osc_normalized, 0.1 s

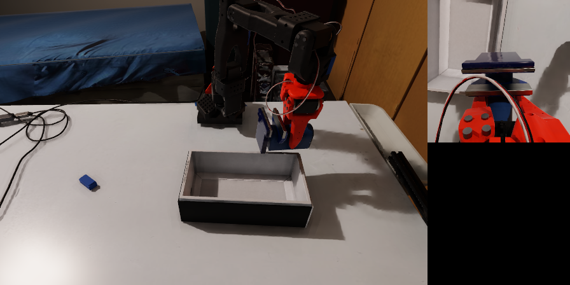R 159 120 89, -4 -5 -100, -99 -14 5, 29. Camera 503 28 362, -76 -7 -65, -7 100 -3

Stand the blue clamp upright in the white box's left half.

[0.036, -0.020, -0.007, 0.001, 0.001, -0.032, 1.00]
